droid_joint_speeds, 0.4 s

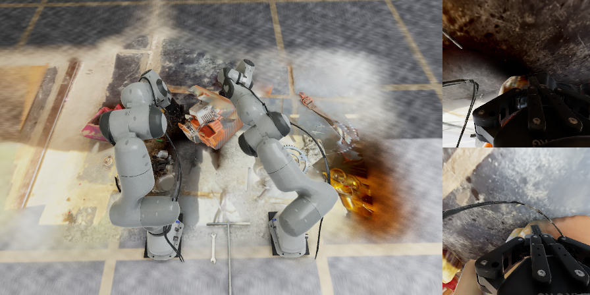R joints -144 -65 144 -61 62 109 -149, 710 1 48, -11 40 -91, -64 -73 -24, 0. L joints 1 35 2 -100 -27 115 142, 584 239 76, -27 -42 -87, 84 -54 0, 0. Camera -193 16 1232, 46 0 -89, -2 -100 -1

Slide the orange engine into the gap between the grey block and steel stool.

[0.00, -0.01, 0.00, 0.02, -0.02, -0.03, 0.01, 1.00, 0.00, -0.05, 0.00, -0.08, -0.02, 0.05, 0.00, 1.00]
